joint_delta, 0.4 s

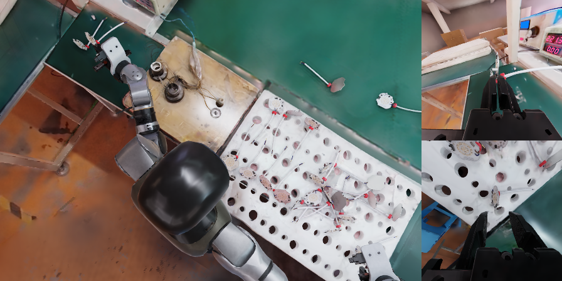R joints 2 -87 -6 45 10 -14 73, 179 -458 108, 25 0 -97, 81 -54 21, 36. L joints -20 9 57 -8 9 33 34, 151 499 104, 0 99 -15, 98 -3 -21, 2. Camera 41 -37 987, 13 11 -98, 66 -75 0

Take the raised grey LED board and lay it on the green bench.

R504495496503492506498501 L498510506511497507498498
